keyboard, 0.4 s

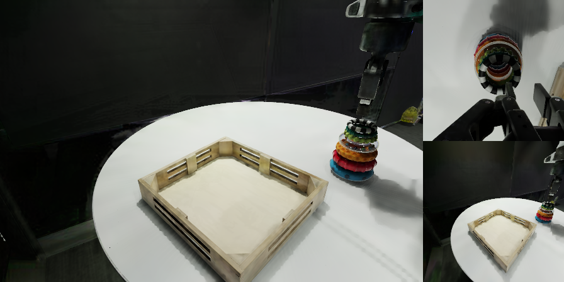R 320 195 474, 0 100 -1, -60 -1 -80, 29. Camera 376, -2 49 87, 100 4 0

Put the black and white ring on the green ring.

> r10 s1 x1
